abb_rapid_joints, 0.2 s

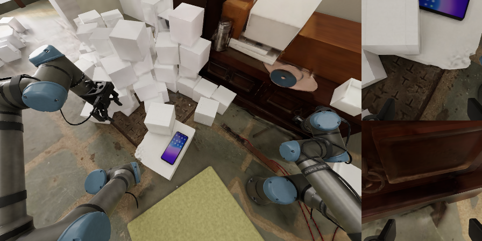R joints -82 -55 -140 -59 57 53, 329 -684 219, 30 -52 -80, -78 -61 11, 88. L joints -73 -62 -100 -113 77 116, 294 337 392, -4 -26 -97, -99 15 0, 87. Camera -21 2 923, 47 4 -88, 4 -100 -3
T_ROB_R: MoveAbsJ [-81.5,-55.4,-140.1,-58.9,57.4,53.2], vmax, fine, tool0;
T_ROB_R: g_MoveTo 87.6;
T_ROB_L: MoveAbsJ [-73.1,-62.3,-99.8,-113.3,77.3,115.7], vmax, fine, tool0;
T_ROB_L: g_MoveTo 87.2;

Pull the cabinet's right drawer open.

T_ROB_R: MoveAbsJ [-79.5,-54.6,-140.5,-58.4,56.6,50.3], vmax, fine, tool0;
T_ROB_L: g_MoveTo 87.6;
